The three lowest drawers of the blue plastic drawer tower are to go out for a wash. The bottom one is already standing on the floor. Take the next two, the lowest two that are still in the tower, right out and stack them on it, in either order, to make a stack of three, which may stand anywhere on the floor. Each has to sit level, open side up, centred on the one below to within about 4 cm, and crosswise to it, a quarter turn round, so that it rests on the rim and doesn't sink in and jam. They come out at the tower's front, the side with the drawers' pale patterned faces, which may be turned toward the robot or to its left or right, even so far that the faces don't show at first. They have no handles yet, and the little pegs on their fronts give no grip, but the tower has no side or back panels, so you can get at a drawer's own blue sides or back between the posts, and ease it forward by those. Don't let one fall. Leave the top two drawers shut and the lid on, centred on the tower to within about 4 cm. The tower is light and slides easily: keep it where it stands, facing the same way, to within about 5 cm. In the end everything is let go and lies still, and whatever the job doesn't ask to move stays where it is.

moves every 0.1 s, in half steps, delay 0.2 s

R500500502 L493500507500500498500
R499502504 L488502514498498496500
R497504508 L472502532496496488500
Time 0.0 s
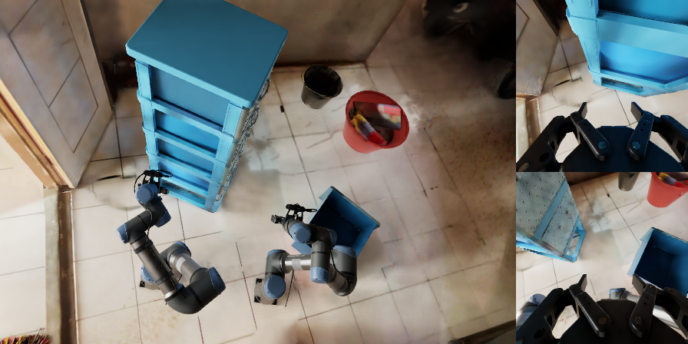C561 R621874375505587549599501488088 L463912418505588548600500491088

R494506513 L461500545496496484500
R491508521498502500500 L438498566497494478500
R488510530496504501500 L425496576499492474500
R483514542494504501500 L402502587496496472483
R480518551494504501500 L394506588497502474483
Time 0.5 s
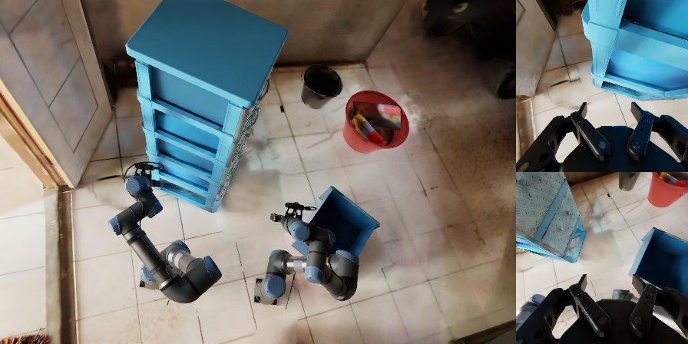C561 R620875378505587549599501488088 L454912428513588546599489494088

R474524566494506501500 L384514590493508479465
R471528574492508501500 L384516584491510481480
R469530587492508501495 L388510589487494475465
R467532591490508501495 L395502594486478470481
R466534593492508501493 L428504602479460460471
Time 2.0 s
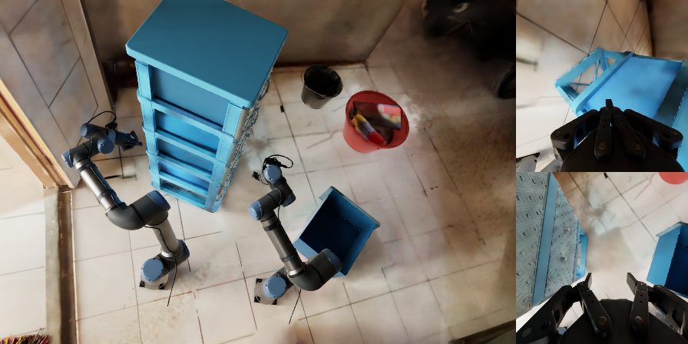C561 R599894434508595530596501471070 L436928490574564523544430556000

R470528582492506501500 L550540594472492453500
R476522566494506501500 L549530570473494463500
R479518555494506501500 L547526554476496469500
R486514536 L536516532481496480500
R489510528 L525510523488498485500
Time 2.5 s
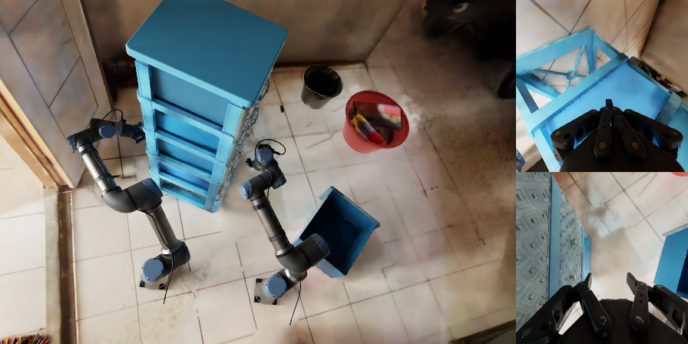C561 R592900452509597524594500466070 L448936511591538516515434574000

R496506513 L511504509495498495500
R499502506 L505504505
hold
L500496502
L500496502
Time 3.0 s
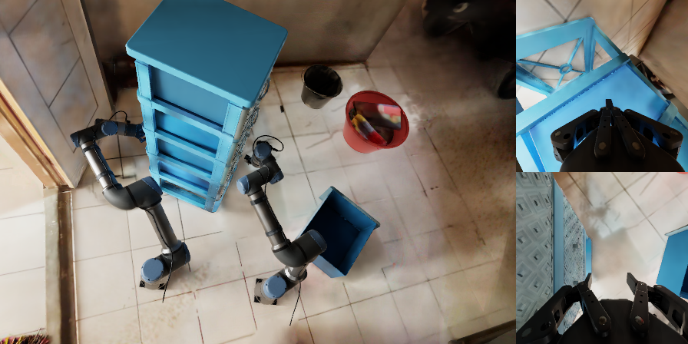C561 R591901456509597523594500465070 L452939514594532515508439579000

hold
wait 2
L508498499500502500500
L514498498
L528496494498506498500
L537496491498508498500
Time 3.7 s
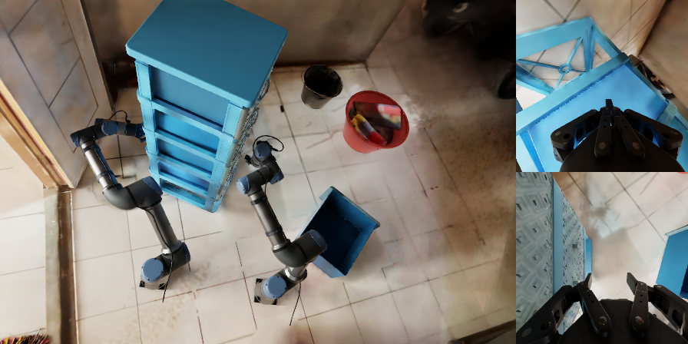C561 R591901456509597523594500465070 L453938514594532515509439578000

L547490490498510498500
L547496488498508498500
L545496486498508498500
L538498485498506498500
L536498485498506498500
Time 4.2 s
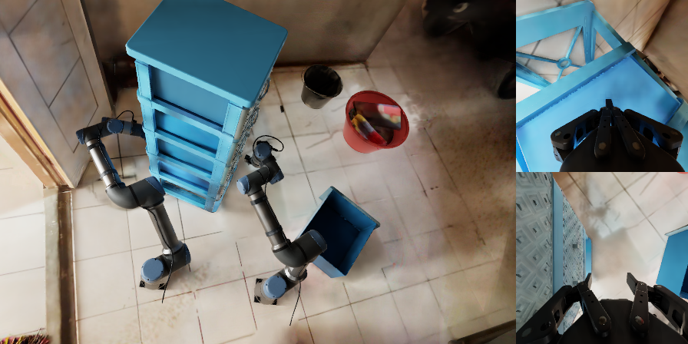C561 R591901456509597523594500465070 L461937512595531509512440579000

L536498485498506498500
L534496485500506498500
L530498486
L521498489500504498500
L515498494
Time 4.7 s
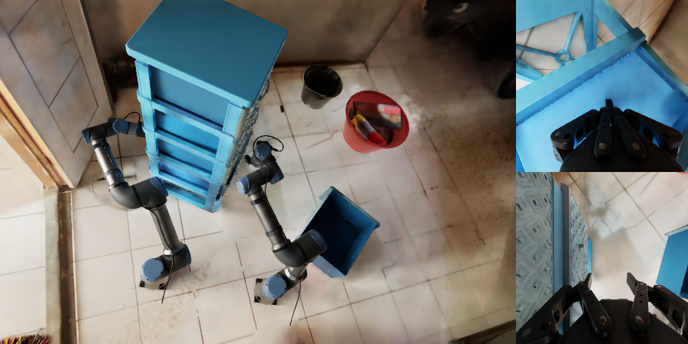C561 R591901456509597523594500465070 L469937509595530504515441579000

L506498497
L504502499
hold
hold
hold
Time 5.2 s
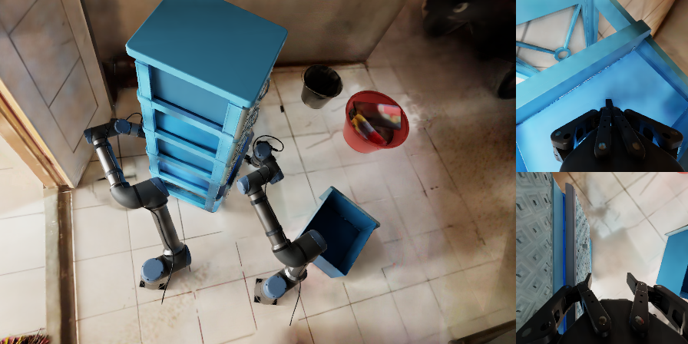C561 R591901456509597523594500465070 L472937508596529503515441579000

hold
L506500497
L511500494500502500500
L525498489500504500500
L534498485500506498500
L550498479498508498500
L557498476498510498500
L563496474498510498500
L561496474500510498500
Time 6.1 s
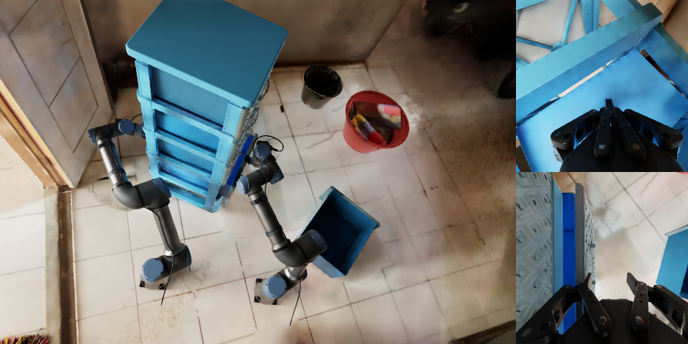C561 R591901456509597523594500465070 L479937506596528499518441579000

L553498477500510498500
L548498482500508498500
L532498486500506500500
L523498489
L509498495
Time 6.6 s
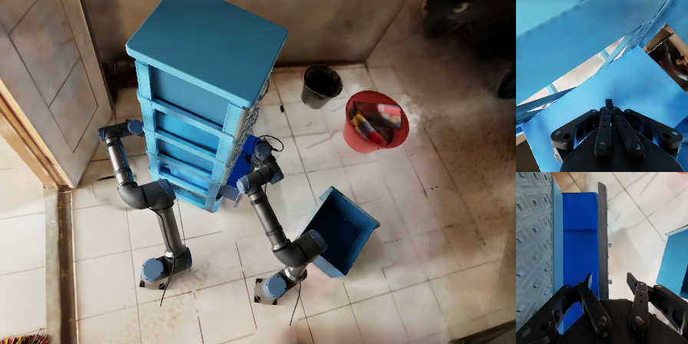C561 R591901456509597523594500465070 L491937501596527492523442578000

L506500497
L500498500
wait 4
R500504502 L492500501
R500510502 L484500504
R503524506498502500500 L463502513500494500500
R503536508 L450504521500492500500
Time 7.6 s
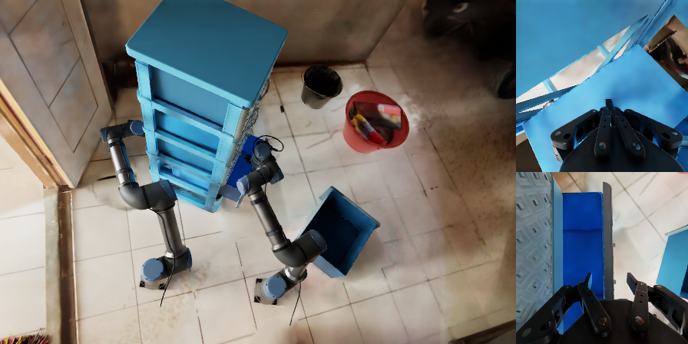C561 R591902456509597523594500465070 L492936500596527491524442578000

R506550511 L427504530500488502500
R506562513 L416502535501486504500
R508558513 L402504537502484504500
R507548511 L400504539502484504500
R503530508500502500482 L400506539504484503500
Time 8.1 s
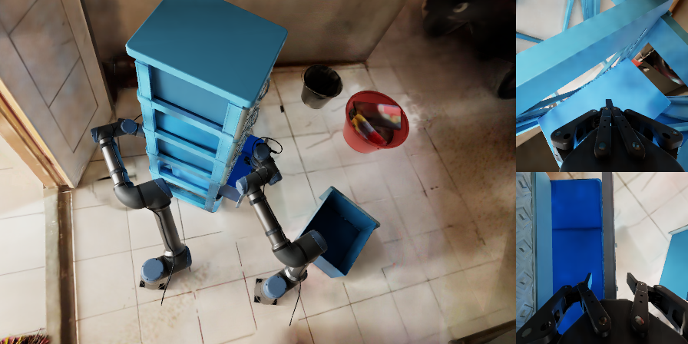C561 R592911458509597522593499464070 L479936506596529499519441579000

R502520504500502500482 L402506537504484503500
R500508502500502500460 L417508527504484503500
R500508502500500500460 L428510519502486504500
R500502502500500500460 L453510510502490502500
R500502502500500500467 L467504506502494502500
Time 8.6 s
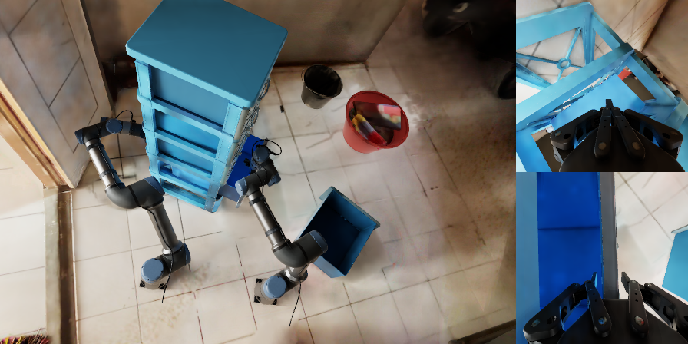C561 R593917459509597522593500463042 L458937513594531511511439579000

R500502500500500500473 L484504502
R500502500500500500473 L492504501
R500502500500500500473
hold
hold
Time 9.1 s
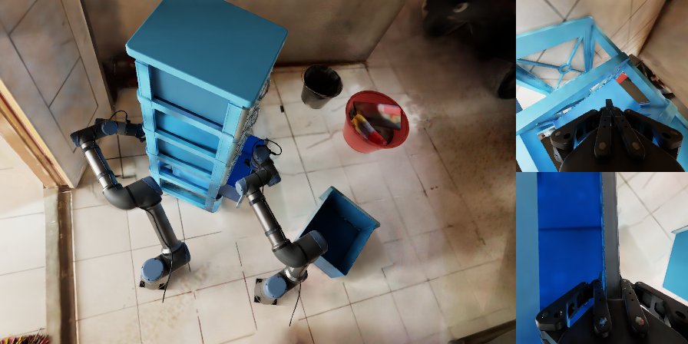C561 R593917459509597522593500463028 L452938514594532515508439578000

R508502497 L498498500
R513500494 L498492498
R531500488 L496480499502498502500
R540500485 L494474497
R561500476 L491456495504494503500
R571500473 L491448495504494503500
R592500464 L491436493504492503500
R602500461 L489428493506492503500
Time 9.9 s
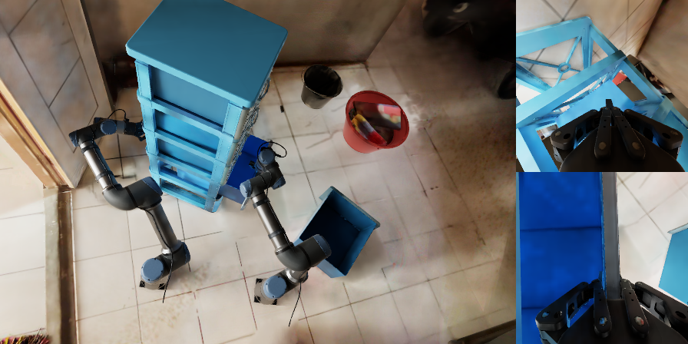C561 R601917456509597522593500463028 L451933514593533517508438578000

R611498455 L489420491507490505500
R611498455 L491418491507490505500
R611498455 L493420489505490505500
R613498457 L493420489506490503500
R611498457 L494418489507490505500
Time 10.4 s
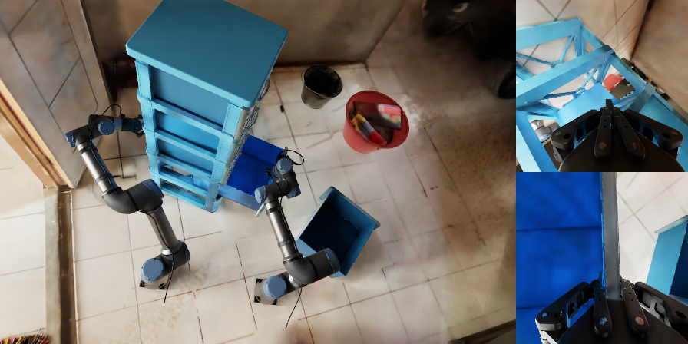C561 R624917447509597522593500463028 L449917512590535525505434575000

R613498457502500502490 L496420488507490505500
R611498455 L498420488507492505500
R613498457502500504490 L498420486507492505500
R611498457 L500422488506492503500
R611498457 L502422486506490503500
